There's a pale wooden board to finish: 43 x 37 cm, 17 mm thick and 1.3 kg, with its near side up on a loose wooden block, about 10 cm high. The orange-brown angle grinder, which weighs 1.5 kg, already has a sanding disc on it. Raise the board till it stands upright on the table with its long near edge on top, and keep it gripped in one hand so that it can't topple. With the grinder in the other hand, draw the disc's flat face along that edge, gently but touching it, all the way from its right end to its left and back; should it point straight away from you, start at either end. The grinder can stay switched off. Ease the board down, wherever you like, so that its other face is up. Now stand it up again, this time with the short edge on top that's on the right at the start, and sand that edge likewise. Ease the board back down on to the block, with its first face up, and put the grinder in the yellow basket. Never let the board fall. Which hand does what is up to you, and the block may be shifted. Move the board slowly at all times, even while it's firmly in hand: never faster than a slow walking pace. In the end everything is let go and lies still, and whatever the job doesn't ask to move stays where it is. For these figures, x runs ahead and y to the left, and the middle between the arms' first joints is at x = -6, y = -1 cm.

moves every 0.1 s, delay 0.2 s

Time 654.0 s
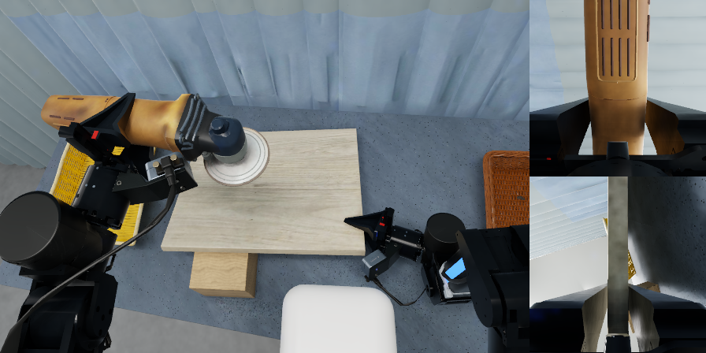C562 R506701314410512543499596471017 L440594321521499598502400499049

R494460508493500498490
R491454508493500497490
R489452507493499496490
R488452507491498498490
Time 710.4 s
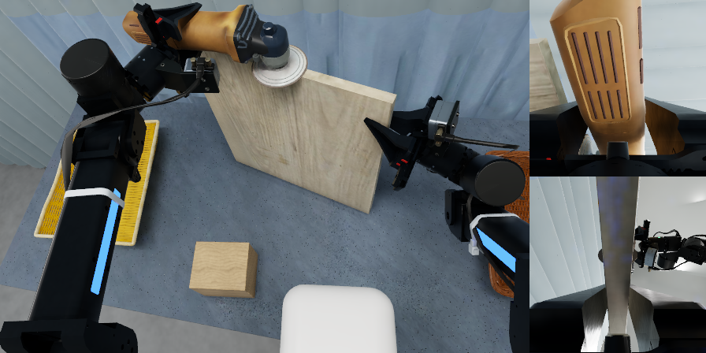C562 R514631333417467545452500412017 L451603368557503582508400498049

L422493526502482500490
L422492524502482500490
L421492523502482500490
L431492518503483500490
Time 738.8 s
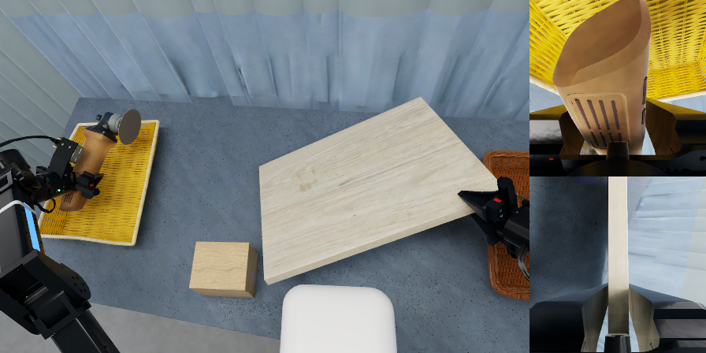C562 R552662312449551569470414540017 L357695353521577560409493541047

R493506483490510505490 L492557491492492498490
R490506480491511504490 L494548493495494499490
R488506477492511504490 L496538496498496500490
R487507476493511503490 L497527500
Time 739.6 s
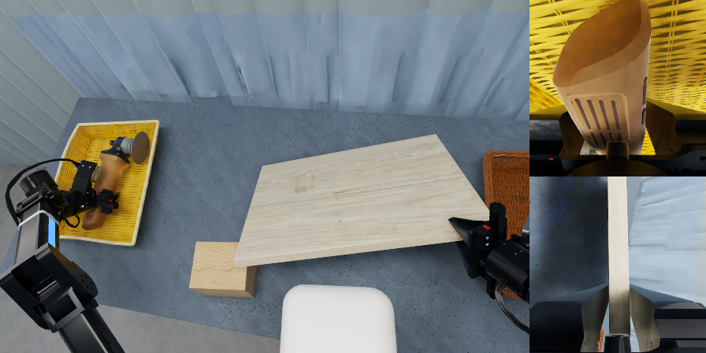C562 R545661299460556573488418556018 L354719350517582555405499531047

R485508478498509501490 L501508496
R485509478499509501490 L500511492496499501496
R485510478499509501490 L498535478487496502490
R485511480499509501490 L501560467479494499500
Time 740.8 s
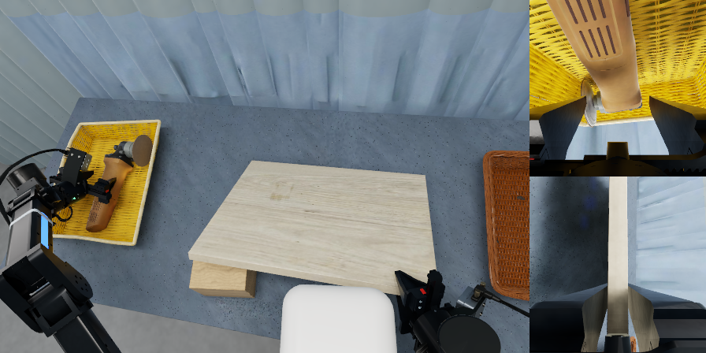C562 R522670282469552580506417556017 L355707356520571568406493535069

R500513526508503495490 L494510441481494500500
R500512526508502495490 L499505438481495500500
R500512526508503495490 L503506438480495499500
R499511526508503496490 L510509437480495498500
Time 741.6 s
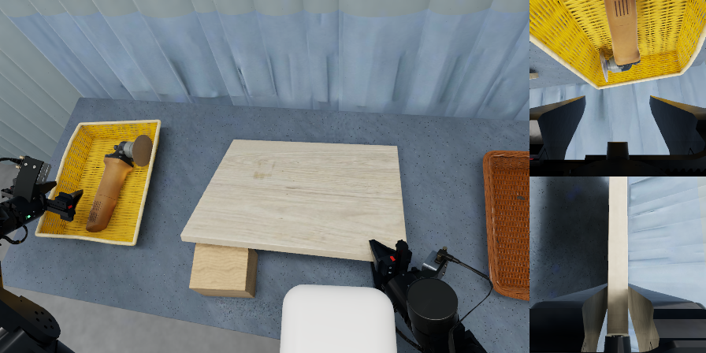C562 R515681299464542583504412547017 L355676334517571569406490533070

R508518492507506498490 L504549469479495497500
R508518491506506497490 L501552473480495497500
R508518491505506498490 L500551473480495497500
R509516492503506498490 L500550474480495498500
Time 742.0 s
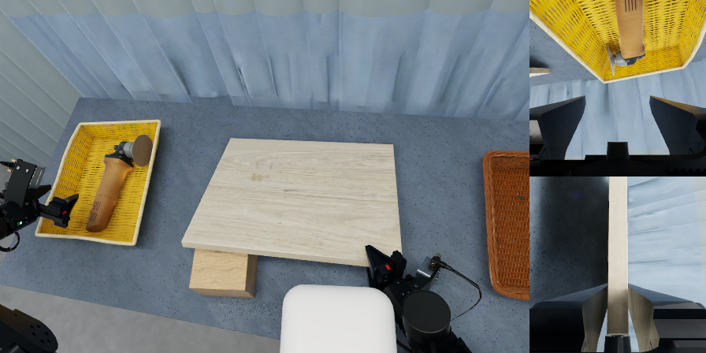C562 R514687296464536586504408539017 L358672330518571568406491534070

R510513493502506498490 L500550474480495498500
R511509495500506498490 L497541478483495499500
R511506496499506498490 L495525484488496502500
R511505496499506498490 L494514490492497503500
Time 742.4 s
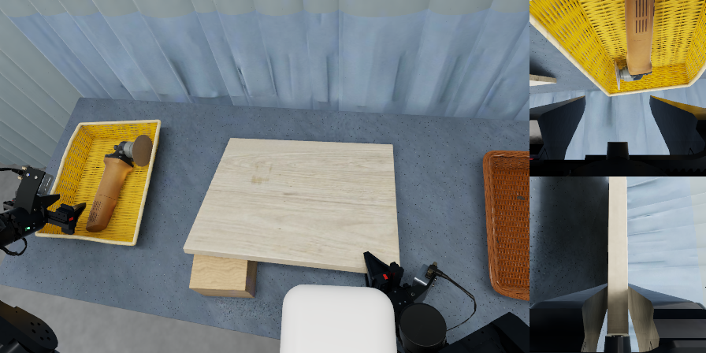C562 R513691295464532588503407536017 L359679326520576562406497533070

R511505496499506498490 L495509493495498503500
R511505496499506498490 L497506496497499502500
R511505496499506498490 L498503498
R511505498499506498490 L499501499
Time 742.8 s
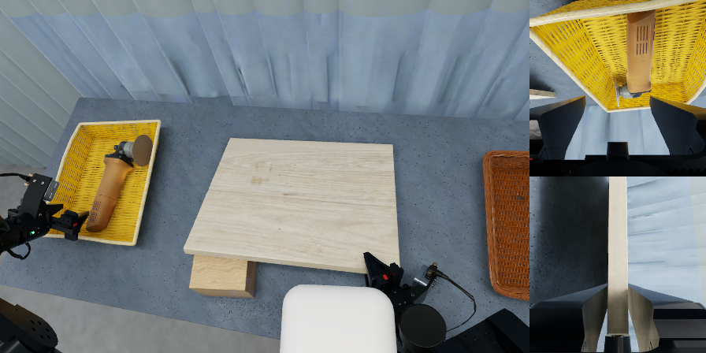C562 R513691295464532588503407535017 L358683323517580557405498531070

R509504499499505498490
R509504500499505498490
R508504501499505498490
R508503501499505498490
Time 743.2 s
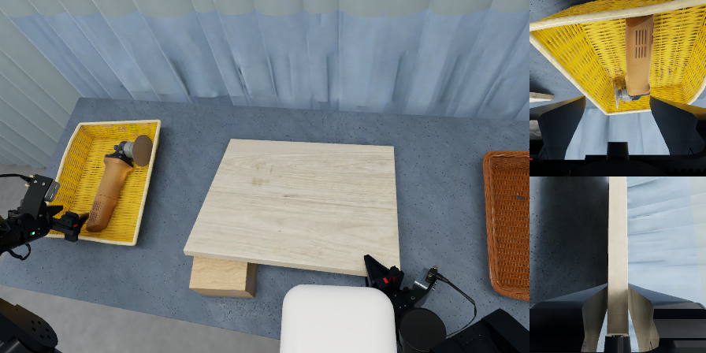C562 R513691294465532588504406535017 L358684323516581556405497531070

R508503502499504498490
R508503502499504499490
R506503501499503499490
R505503501499503499490
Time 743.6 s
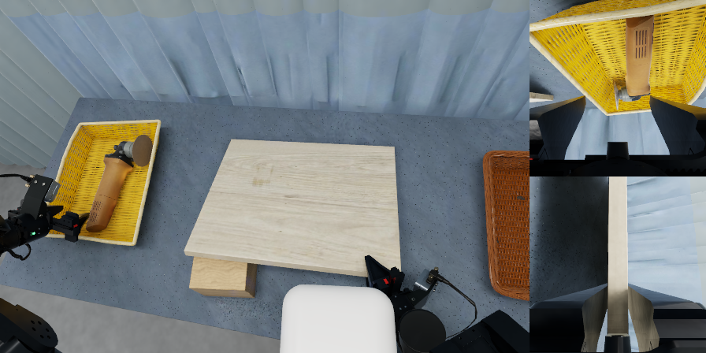C562 R514691294466532588504406535017 L358684323516581556405498531070

R504502501
R503502501
R502502500
hold
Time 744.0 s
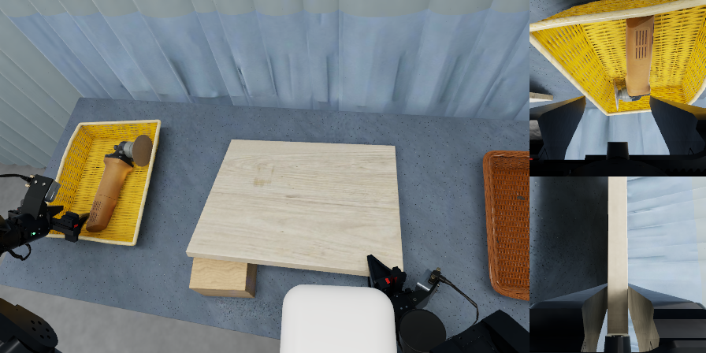C562 R515691294468532589503406535017 L358684323516581556405498531070

hold
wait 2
R499501500500500500540
R499501500500500500540
R495499499500497500531
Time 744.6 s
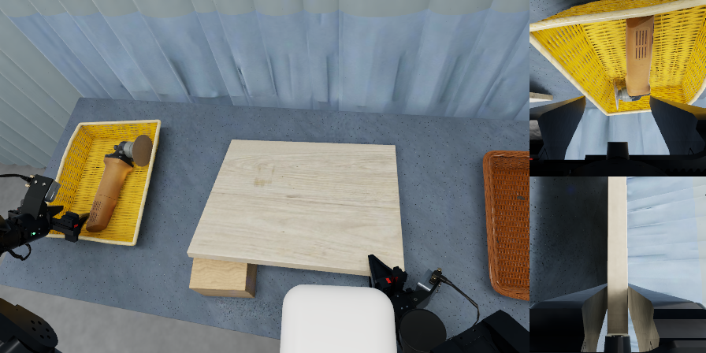C562 R517692294471533590505407536025 L358684323516581556405498531070

R490505494498493498511
R491510493496493497500
R494510494497495497500
R496507496497497498500
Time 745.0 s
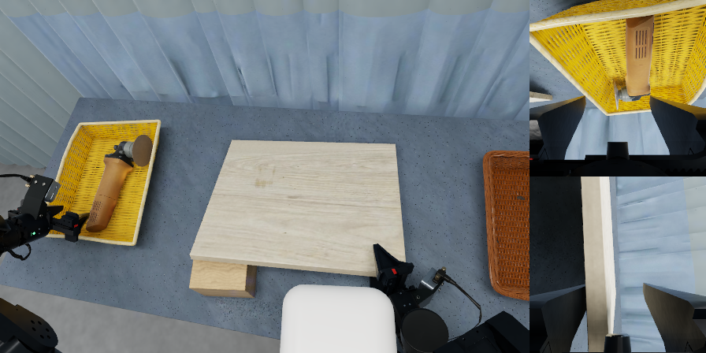C562 R516689295471530591507406533055 L358684323516581556405498531070

R506503496499496500500
R515501496500495501500
R528499495501493502500
R535496495501491503500
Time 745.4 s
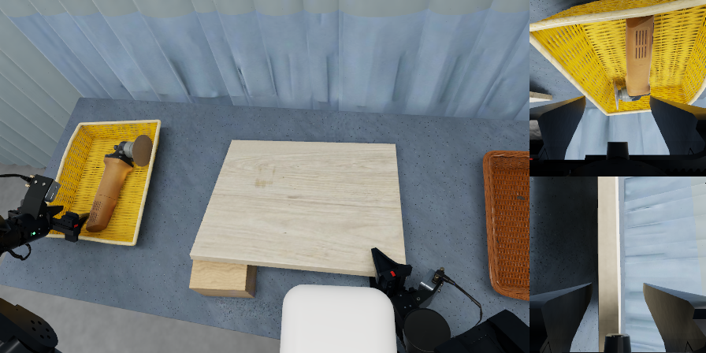C562 R519692294467533589505407536055 L358684323516581556405498531070

R538496493502489504500
R537496492502488504500
R528496492502489503500
R519497493501491502500
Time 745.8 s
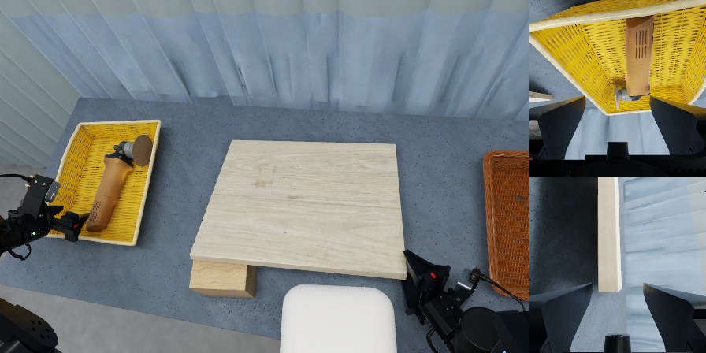C562 R533691292460530586506407536055 L358684323516581556405498531070

R508499495501494501500
R502500498501497500500
hold
hold
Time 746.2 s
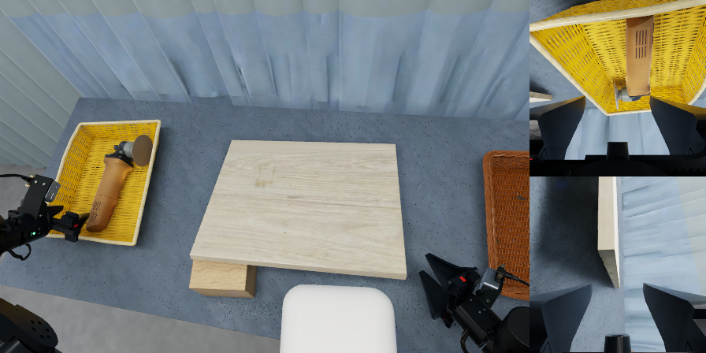C562 R539691290451528583505407535055 L358684323516581556405498531070

R500498501
R500498500
hold
hold
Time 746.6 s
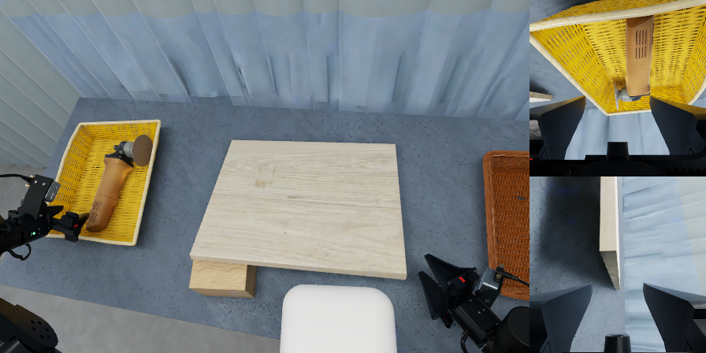C562 R539690290451528583505406535055 L358684323516581556405498531070

hold
hold
hold
hold
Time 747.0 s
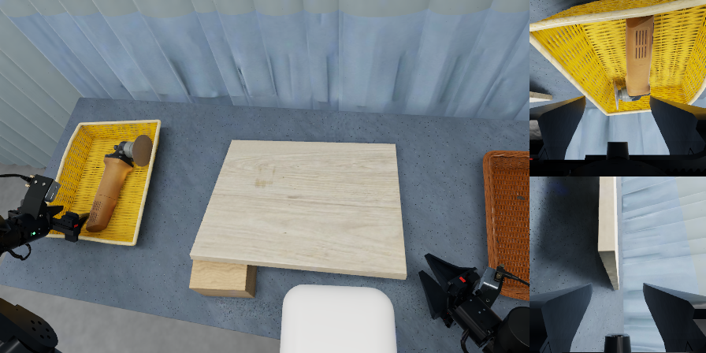C562 R539690290451528583505406534055 L358684323516581556405498531070

hold
hold
hold
hold
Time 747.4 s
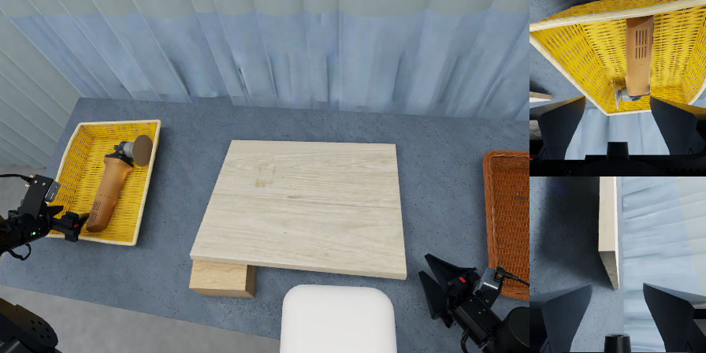C562 R539690290451528583505406534055 L358684323516581556405498531070

hold
hold
hold
hold
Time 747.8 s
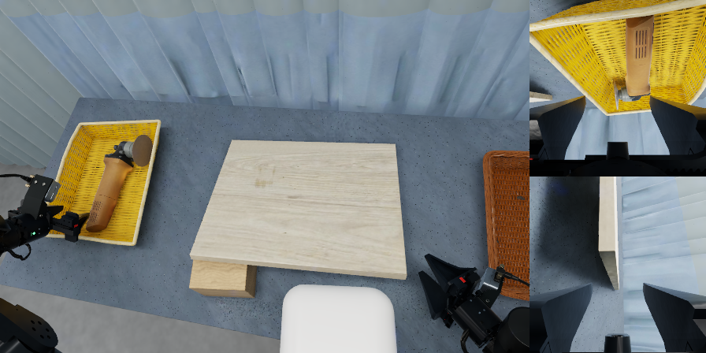C562 R539690290451528583505406534055 L358684323516581556405498531070

done
